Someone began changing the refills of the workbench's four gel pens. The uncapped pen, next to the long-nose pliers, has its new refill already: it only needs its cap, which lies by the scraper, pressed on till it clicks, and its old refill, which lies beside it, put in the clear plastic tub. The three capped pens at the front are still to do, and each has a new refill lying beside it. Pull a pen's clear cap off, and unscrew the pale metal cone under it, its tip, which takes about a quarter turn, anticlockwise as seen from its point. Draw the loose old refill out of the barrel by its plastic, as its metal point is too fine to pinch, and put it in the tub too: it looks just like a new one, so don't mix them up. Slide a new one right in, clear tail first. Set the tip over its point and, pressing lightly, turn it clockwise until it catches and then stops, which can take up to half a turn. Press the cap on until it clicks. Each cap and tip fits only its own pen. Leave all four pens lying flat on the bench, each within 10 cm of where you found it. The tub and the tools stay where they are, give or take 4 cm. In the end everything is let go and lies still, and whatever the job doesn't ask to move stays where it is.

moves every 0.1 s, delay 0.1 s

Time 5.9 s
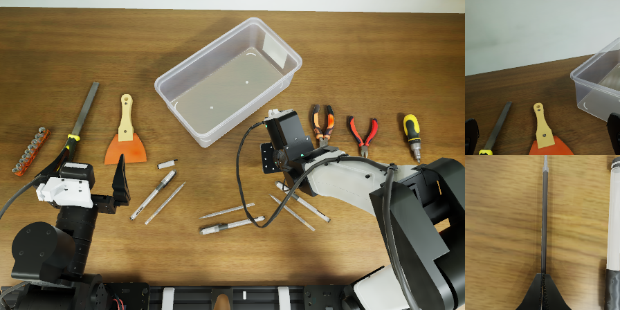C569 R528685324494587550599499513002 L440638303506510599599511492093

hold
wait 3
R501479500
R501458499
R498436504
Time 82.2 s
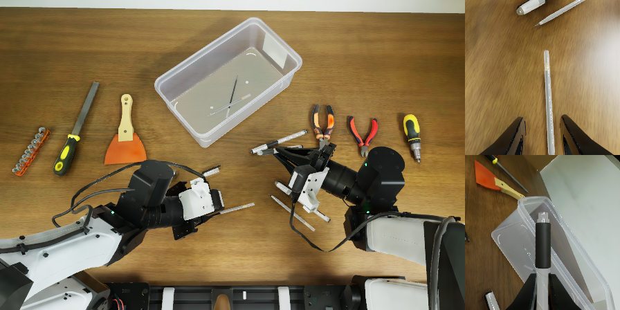C569 R522651310415515551524425562010 L493677286574565520526500403026

hold
hold
hold
hold
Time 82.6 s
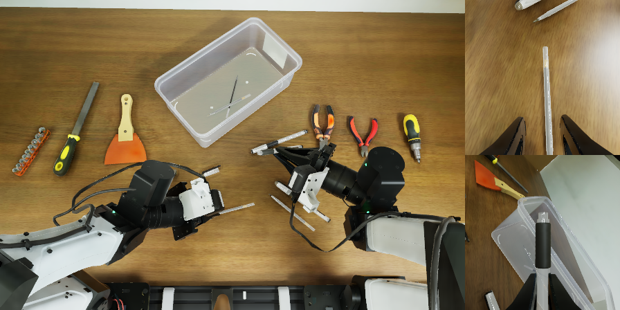C569 R522651310415515551524425562010 L493678286573565519526499403026

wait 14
L502503499501499500500
L503506498
L501512495499498501500
L497517491497497502500
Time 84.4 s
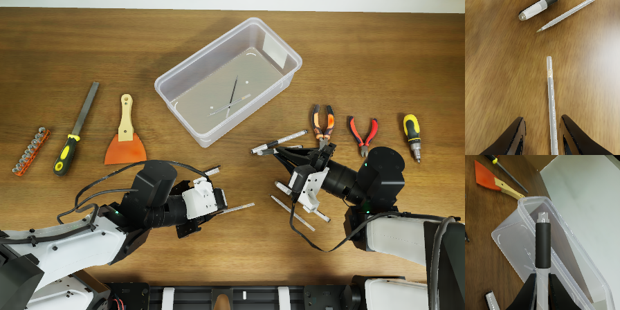C569 R522651310415515551524425562010 L495677288575563522526502403026

L495521489496497502500
L493524488495497503500
L492523489495498503500
L491521489495499503500
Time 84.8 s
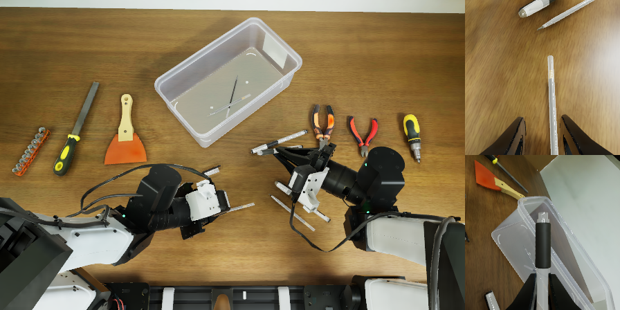C569 R522651310415515551524425562010 L496681288574562523528503404026

L491516489496499502500
L492512490496499502500
L492509490497500502500
L493507491497500502500
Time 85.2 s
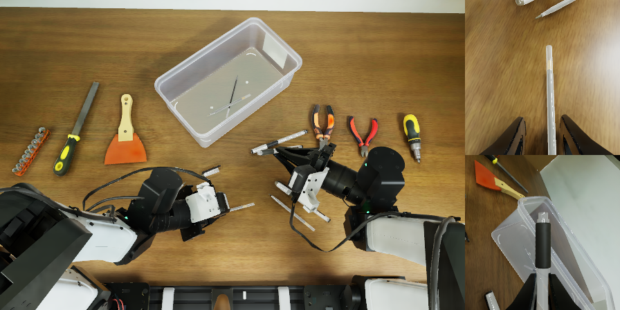C569 R522651310415515551524425562010 L496684287574563523528502404026

L493507491497500502500
L493507491497500502500
L494506493497500502500
L496504496
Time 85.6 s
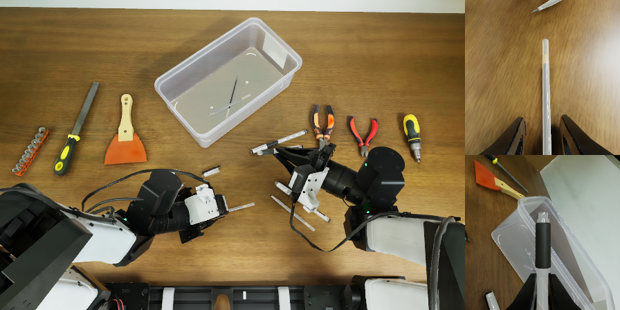C569 R522651310415515551524425562010 L495685286573564522528501404026

L497502497
L498502497
L499501497499500500474
L499501497500500500474
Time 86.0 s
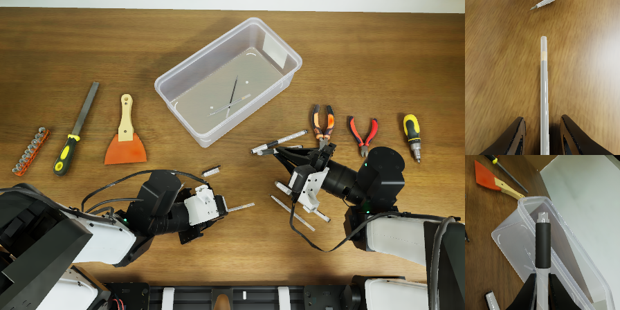C569 R522651310415515551524425562010 L495685286573564522528500404017

L498502497499500500493
L498502498
L499502498
L499501498
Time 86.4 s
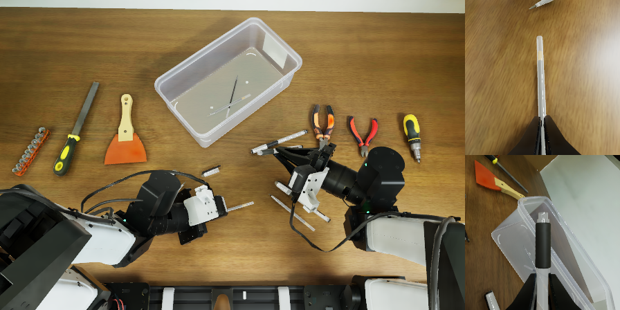C569 R522651310415515551524425562010 L495685285573564522528500404003

L499502498
L499502498
L499492498
L499482499
L500463505500499503498
L503448514503498504498
L506426529506497507498
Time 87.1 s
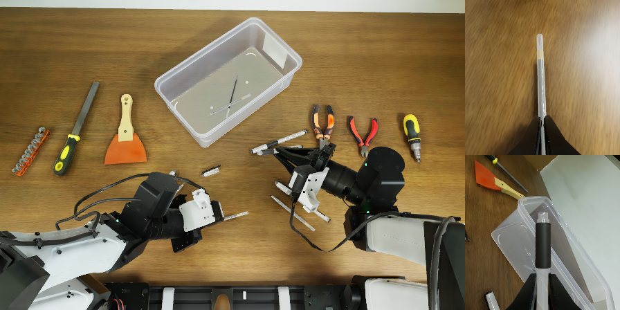C569 R522651310415515551524425562010 L491683279568572514528492404003

L507412540507496511498
L507404544508496514498
L506404543508497515498
L504408541507498517498
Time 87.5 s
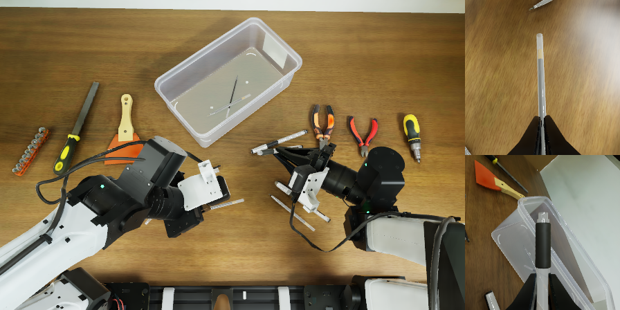C569 R522651310415515551524425562010 L489660284552585509533489406003

L502413539506498518498
L507433536507499514498
L512451534508499510498
L515475527507499506498
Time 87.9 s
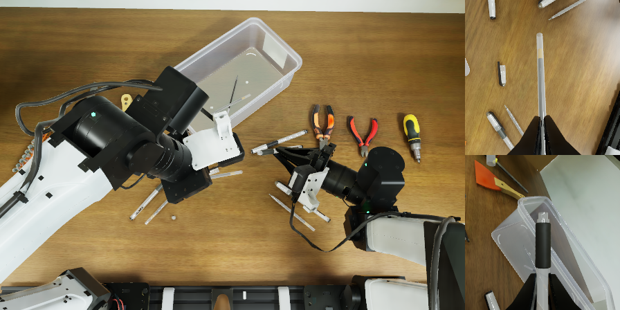C569 R522651310415515551524425562010 L490637292534594507537493407003

L518488522507499502498
L520495519507499500498
L523496519507499499498
L519493518507499498498
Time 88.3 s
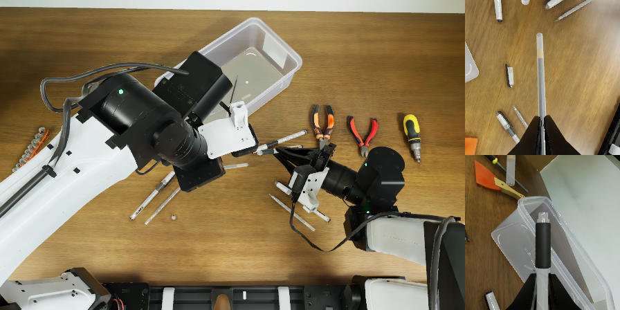C569 R522651310415515551524425562010 L493637295528596506536496407003

L513489515507499497498
L510485514507499497498
L510485513507499497498
L509485513507499497498
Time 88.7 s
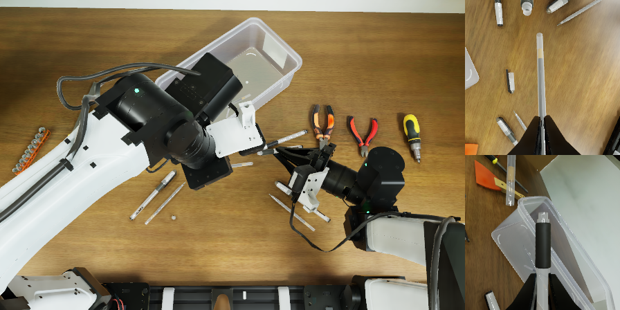C569 R522651310415515551524425562010 L495638296528596507536496407003

L509486512506499497498
L507489509505499498498
L504494506503500499498
L502498503
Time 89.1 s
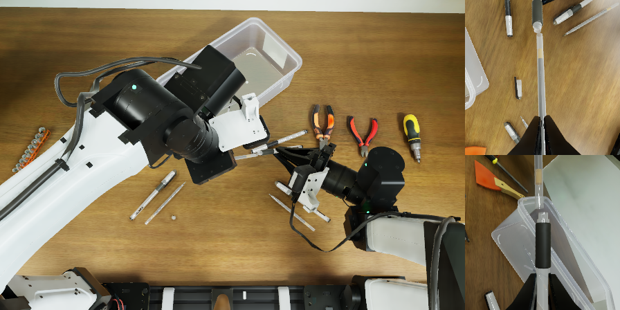C569 R522651310415515551524425562010 L497635299530595511537500407003

L501499502
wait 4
L502501501
L504502501
L505503502
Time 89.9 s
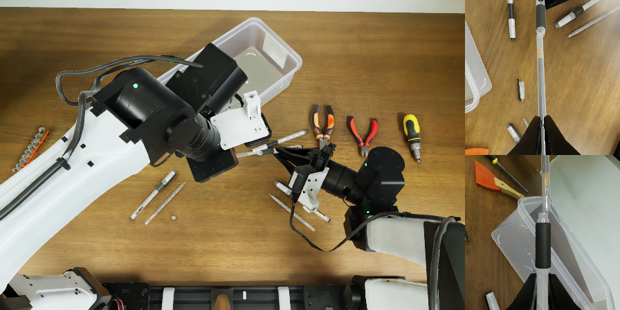C569 R522651310415515551524425562010 L498635300530595512537501407003

L505503501
L503502501
hold
hold
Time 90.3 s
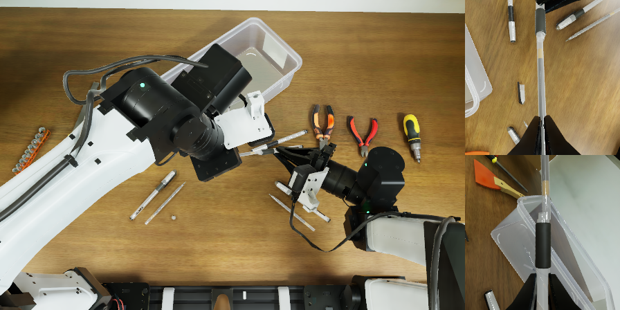C569 R522652310416515552524425561010 L499636300530595513537501407003

hold
L501502499
L500503498
L500504498
L499505497
L499505497
L498505496
L498505496
L498505496
L498505496
L498505496
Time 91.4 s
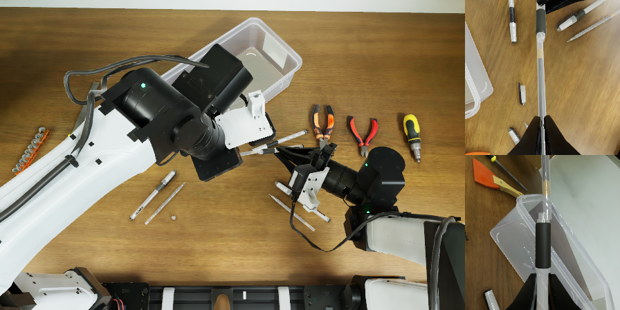C569 R522652310416515552525425561010 L499636301530594513537501407003

R499499498 L498504496
R499499498 L497503496
R499499499 L500500500500500500498
L500500500
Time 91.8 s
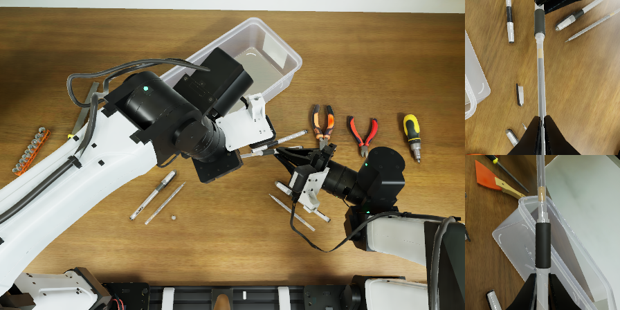C569 R522652309415515551524426562010 L499637300530595512536500407003

R501500502
R501500502
R501501503 L498499501
R501501503 L497499501
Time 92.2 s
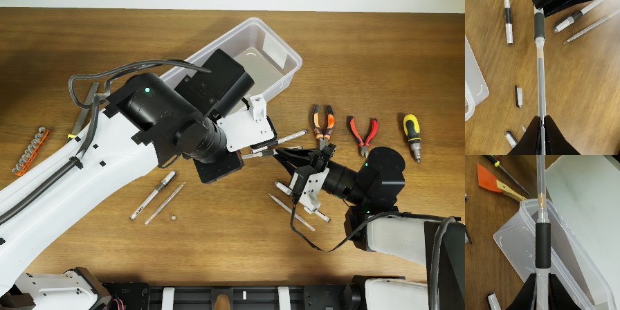C569 R522651309415514550524425562010 L500637300531594512536500407003

R501501503 L498499501
R501501503 L498499501
R501501503 L498499500
R501501502 L498499500
R501501502 L498499500
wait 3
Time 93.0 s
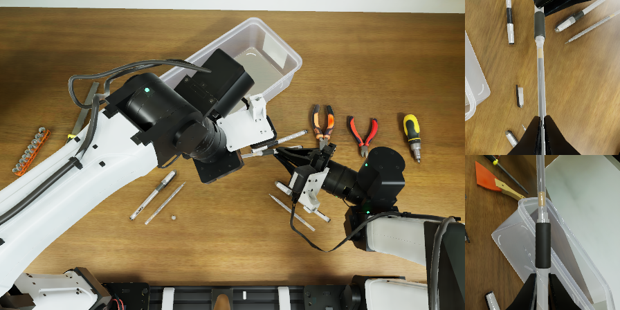C569 R522651309415514551524425562010 L500637300530594513537501407003

hold
hold
hold
R500500499500499499491
R500499500501499498491
